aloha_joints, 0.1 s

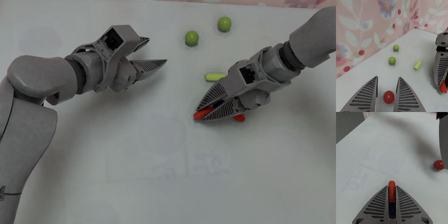R joints 7 -42 -79 -79 14 -6 68, 466 -43 30, -18 50 -85, 94 34 0, 16. L joints 34 32 20 -97 -5 42 -49, 601 72 73, 43 -62 -66, -83 -56 -1, 54. Camera 285 132 799, 23 -11 -97, -8 -99 9
[0.587, 0.556, 0.357, -1.699, -0.086, 0.741, -0.848, 0.45, 0.130, -0.728, -1.372, -1.374, 0.243, -0.109, 1.184, 0.14]

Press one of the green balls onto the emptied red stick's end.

[0.604, 0.455, 0.372, -1.695, -0.070, 0.777, -0.734, 0.47, 0.130, -0.728, -1.372, -1.374, 0.243, -0.109, 1.184, 0.00]
